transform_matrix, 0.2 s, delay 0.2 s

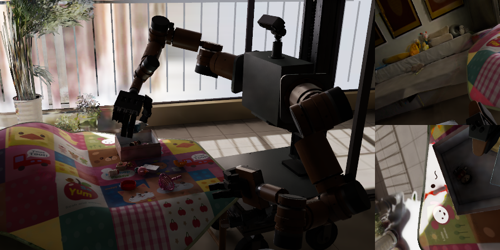R 532 -268 120, -14 -23 -96, -89 -39 22, 71, tips -84 -60 159, -136 -154 127, -104 -166 131, -37 -90 43, -19 -109 34. L 429 512 100, 91 2 -40, 16 -94 31, 151, tips -95 46 167, -184 208 114, -159 232 111, -37 91 42, -19 109 34. Camera 942 1615 843, -32 -88 -34, -94 34 0
right matrix: 0.429 -0.893 -0.140 0.532 -0.891 -0.392 -0.229 -0.268 0.150 0.223 -0.963 0.120; gripper: 0.071; thumb: -0.084 -0.060 0.159; index: -0.136 -0.154 0.127; middle: -0.104 -0.166 0.131; ring: -0.037 -0.090 0.043; little: -0.019 -0.109 0.034
left matrix: 0.373 0.156 0.915 0.429 0.348 -0.937 0.018 0.512 0.860 0.312 -0.404 0.100; gripper: 0.151; thumb: -0.095 0.046 0.167; index: -0.184 0.208 0.114; middle: -0.159 0.232 0.111; ring: -0.037 0.091 0.042; little: -0.019 0.109 0.034

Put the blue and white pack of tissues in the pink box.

right matrix: 0.444 -0.879 -0.175 0.517 -0.880 -0.391 -0.270 -0.311 0.169 0.274 -0.947 0.120; gripper: 0.068; thumb: -0.084 -0.059 0.159; index: -0.135 -0.153 0.127; middle: -0.104 -0.167 0.132; little: -0.019 -0.109 0.035
left thumb: -0.094 0.046 0.167; middle: -0.159 0.231 0.111
